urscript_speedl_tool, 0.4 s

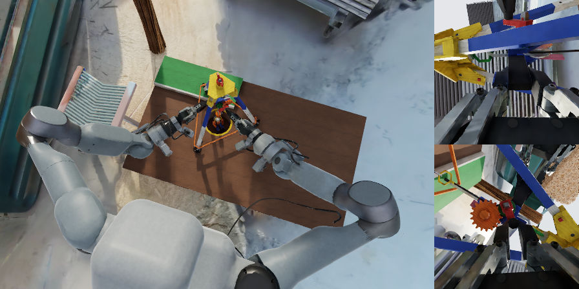R 46 1113 397, -67 16 73, -49 -83 -27, 13. L -40 1124 437, 83 -7 55, 2 99 11, 24. Camera 1541, 0 97 24, 100 0 0

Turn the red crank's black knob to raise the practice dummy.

speedl(in_tool([0.043, 0.029, 0.020, 0.00, 0.00, 0.00]), a=5) # right
rq_move(255) # right
speedl(in_tool([0.000, 0.000, 0.000, 0.00, 0.00, 0.00]), a=5) # left
rq_move(255) # left
